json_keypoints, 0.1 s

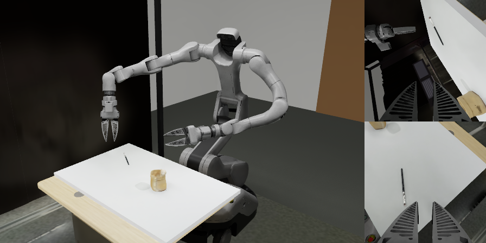R 555 -310 99, 26 23 -94, 73 -68 3, 35. L 446 19 146, 87 -50 -1, 23 42 -88, 38. Base. Camera 1693 1100 847, -74 -58 -34, -62 79 0
{"right": {"points": [524.0, -337.8, 211.7, 534.6, -291.2, 98.2, 574.9, -328.8, 100.0]}, "left": {"points": [342.1, 78.5, 147.8, 452.7, 30.8, 120.8, 439.5, 6.5, 171.7]}, "base": [0.0, 0.0, 0.000]}

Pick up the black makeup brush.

{"right": {"points": [524.0, -337.9, 211.7, 534.2, -291.0, 98.1, 575.1, -329.2, 99.9]}, "left": {"points": [342.2, 78.6, 147.8, 453.1, 31.5, 119.8, 439.4, 6.2, 172.6]}, "base": [9.6, -1.7, 0.004]}
